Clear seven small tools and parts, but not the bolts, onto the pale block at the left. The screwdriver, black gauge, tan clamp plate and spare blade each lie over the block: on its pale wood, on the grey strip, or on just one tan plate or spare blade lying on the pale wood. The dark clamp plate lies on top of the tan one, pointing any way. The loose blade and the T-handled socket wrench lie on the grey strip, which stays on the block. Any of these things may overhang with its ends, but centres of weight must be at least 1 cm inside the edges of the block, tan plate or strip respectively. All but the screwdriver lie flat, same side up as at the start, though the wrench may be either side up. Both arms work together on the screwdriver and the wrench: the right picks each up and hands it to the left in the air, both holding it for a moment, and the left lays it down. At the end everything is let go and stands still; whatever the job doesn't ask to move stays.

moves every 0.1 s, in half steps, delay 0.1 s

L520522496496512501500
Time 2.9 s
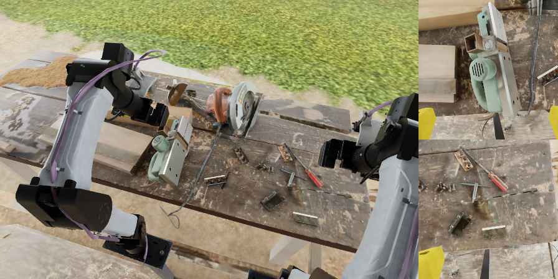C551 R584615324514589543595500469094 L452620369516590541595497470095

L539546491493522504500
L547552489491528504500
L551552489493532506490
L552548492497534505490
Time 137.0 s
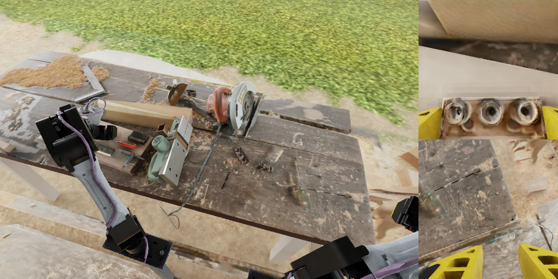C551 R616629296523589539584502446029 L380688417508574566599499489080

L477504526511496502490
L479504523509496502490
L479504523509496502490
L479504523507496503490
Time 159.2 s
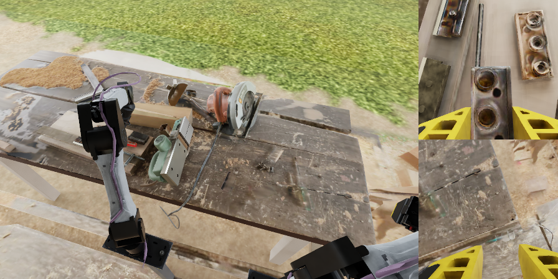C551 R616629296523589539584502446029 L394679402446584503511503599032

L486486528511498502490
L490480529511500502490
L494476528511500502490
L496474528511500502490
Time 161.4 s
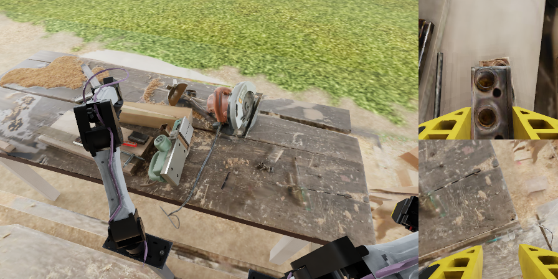C551 R616629296523589539584502446029 L380682414446584510517499599032

L489516515
L491520512
L494516510
L494514508
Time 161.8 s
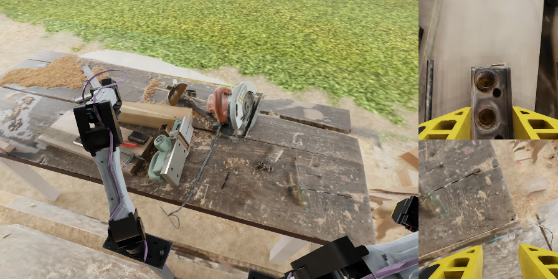C551 R616629296523589539584502446029 L378684415447584510519500598032

L494512508
L494516508
L495516505
L497512505
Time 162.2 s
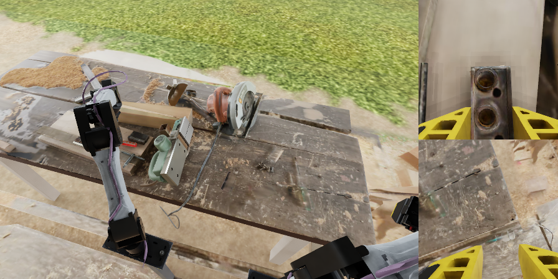C551 R616629296523589539584502446029 L378686416447584511519499598032

L498508502
L500508502
L500508502
L500508502
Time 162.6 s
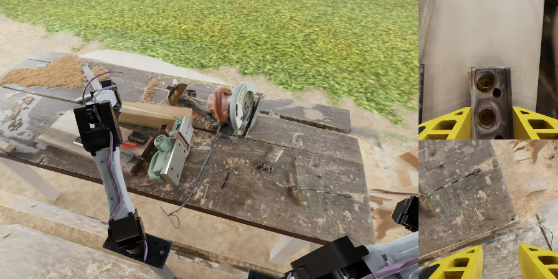C551 R616629296523589539584502446029 L377686416446584512519499598032

L500506500
L500506500
L502506498
L502506498
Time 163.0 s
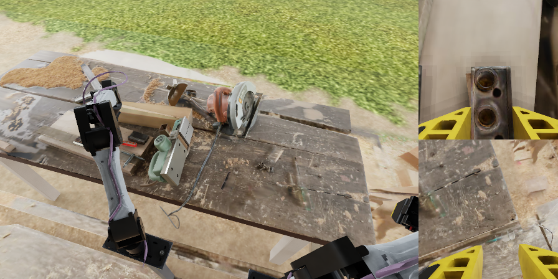C551 R616629296523589539584502446029 L377686417446583512519498598032

L502506498
L502506498
L502506498
L502506498
L502506498498500498518
L502506498498500498518
L502506498498500498516
hold
L500488500
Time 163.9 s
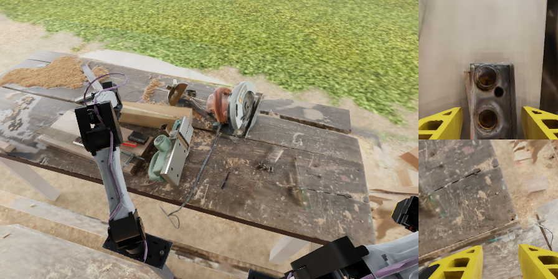C551 R616629296523589539584502446029 L377688416447584511520500598048

L500488500
L500488500
L500488500
L500488500
L500490500
L498490500
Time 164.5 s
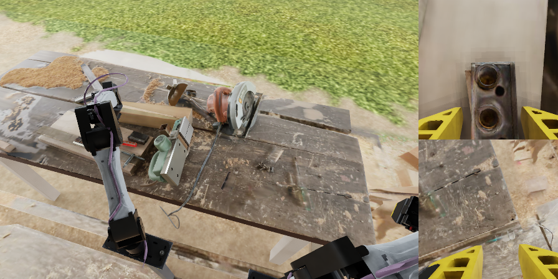C551 R616629296523589539584502446029 L377688416447584510520500598048

L498490502
L498490502
L498490502
L498490502
L498490502
